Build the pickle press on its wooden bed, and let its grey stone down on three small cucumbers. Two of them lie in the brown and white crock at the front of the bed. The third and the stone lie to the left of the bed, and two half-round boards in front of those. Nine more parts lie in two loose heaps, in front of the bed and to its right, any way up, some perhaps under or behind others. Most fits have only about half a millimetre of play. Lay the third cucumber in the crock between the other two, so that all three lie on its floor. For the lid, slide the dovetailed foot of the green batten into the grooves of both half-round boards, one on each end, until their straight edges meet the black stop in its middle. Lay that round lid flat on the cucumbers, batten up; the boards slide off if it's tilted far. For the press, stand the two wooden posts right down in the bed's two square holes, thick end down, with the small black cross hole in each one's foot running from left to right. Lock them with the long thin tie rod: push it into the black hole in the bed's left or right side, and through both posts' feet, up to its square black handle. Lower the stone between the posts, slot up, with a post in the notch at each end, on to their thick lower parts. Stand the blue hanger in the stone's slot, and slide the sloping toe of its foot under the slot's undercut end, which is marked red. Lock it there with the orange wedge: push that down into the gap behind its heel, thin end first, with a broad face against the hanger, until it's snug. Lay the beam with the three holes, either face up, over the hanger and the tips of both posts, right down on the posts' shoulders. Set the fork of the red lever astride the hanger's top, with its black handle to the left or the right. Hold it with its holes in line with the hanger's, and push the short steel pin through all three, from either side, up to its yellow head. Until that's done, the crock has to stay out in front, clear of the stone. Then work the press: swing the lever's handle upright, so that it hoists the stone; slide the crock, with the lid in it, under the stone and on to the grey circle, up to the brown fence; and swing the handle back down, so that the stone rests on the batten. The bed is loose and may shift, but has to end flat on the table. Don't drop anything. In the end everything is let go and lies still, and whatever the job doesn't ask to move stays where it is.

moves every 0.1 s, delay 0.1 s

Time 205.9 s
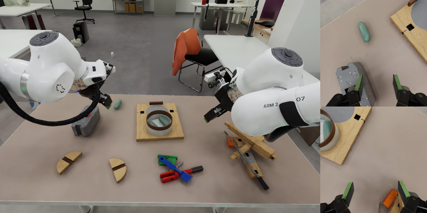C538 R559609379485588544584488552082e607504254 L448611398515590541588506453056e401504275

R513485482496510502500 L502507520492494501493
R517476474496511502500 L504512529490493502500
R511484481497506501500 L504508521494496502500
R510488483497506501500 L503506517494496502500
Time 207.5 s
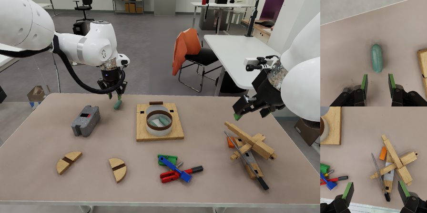C538 R575589355494594534599500517082e612522217 L452625429501600505598500481044e414521317

L501501507497498501500
L501502507498498500500
L502502508498498500500
L502502507498498500500
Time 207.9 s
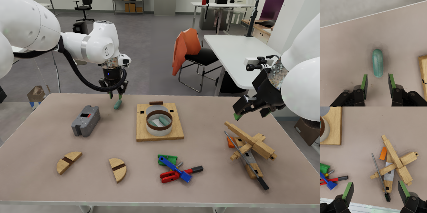C538 R575589355494594534599500517082e612522217 L452626432500600502599500484044e415525322

L501501504
L501500502
hold
hold
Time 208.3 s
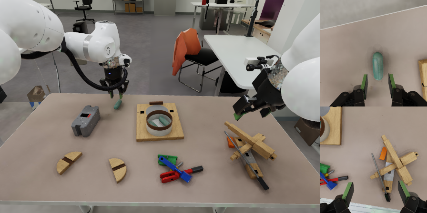C538 R575589355494594534599500517082e612522217 L452626433500600500599500485044e416527324

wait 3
L500509500
L500517501
L500524502
L501524502
L501518501
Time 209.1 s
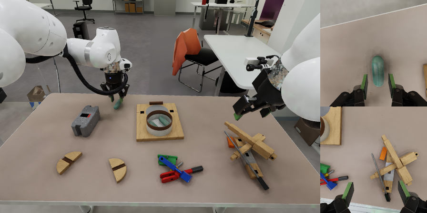C538 R575589355494594534599500517082e612522217 L452634433500600500599500485044e416528325

L501513502
L500506502
L500502501
L500500501500500500460
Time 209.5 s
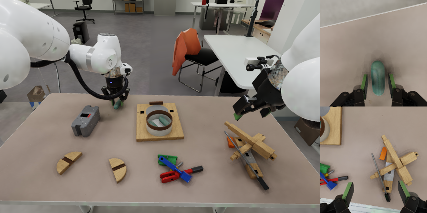C538 R575589355494594534599500517082e612522217 L452638433500600500599500485044e417530326

L500500501500500500460
L500500501500500500460
L500500501500500500468
L500500501500500500474
